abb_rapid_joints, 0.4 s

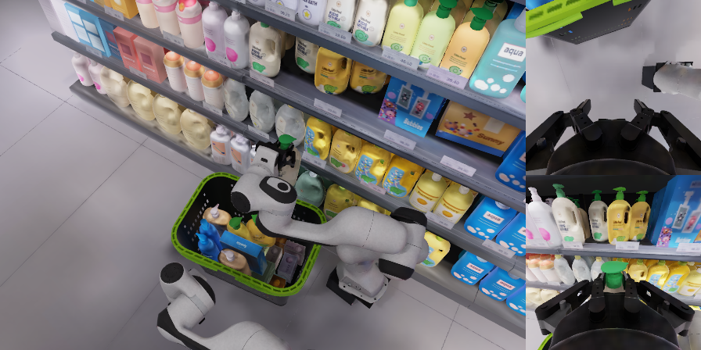R joints -17 -36 44 -113 -47 81 43, 363 -244 810, 24 -92 -32, -97 -25 -1, 31. L joints -1 -40 0 -154 1 112 46, 322 304 444, -5 2 -100, -100 3 5, 85. Camera -166 485 1991, 36 -42 -83, -76 -65 0
T_ROB_R: MoveAbsJ [-17.2,-36.4,43.6,-112.5,-47.3,81.1,42.9], vmax, fine, tool0;
T_ROB_R: g_MoveTo 31.1;
T_ROB_L: MoveAbsJ [-0.7,-39.6,-0.2,-154.0,1.0,111.5,45.7], vmax, fine, tool0;
T_ROB_L: g_MoveTo 84.9;

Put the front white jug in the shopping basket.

T_ROB_R: MoveAbsJ [-14.3,-40.4,44.7,-120.5,-40.9,77.3,48.1], vmax, fine, tool0;
T_ROB_R: g_MoveTo 17.4;
T_ROB_L: g_MoveTo 85.0;
